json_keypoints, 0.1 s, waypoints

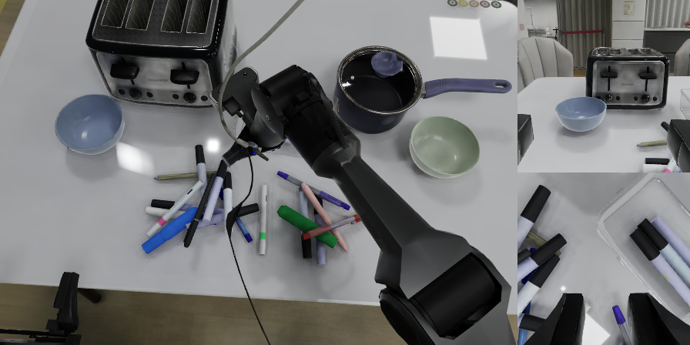R 430 -7 134, 28 15 -95, 65 -76 7, 26. L 181 284 193, 100 -3 4, -2 -100 -5, 88. Camera 111 -14 692, 42 1 -91, 3 -100 0
{"right": {"points": [396.6, -25.0, 247.8, 415.4, 10.9, 132.6, 445.2, -23.9, 135.8]}, "left": {"points": [61.5, 287.6, 189.1, 180.0, 230.7, 190.7, 182.6, 338.3, 196.0]}}

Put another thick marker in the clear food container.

{"right": {"points": [347.8, -7.3, 237.9, 354.2, 36.8, 124.1, 370.5, -6.5, 117.8]}}
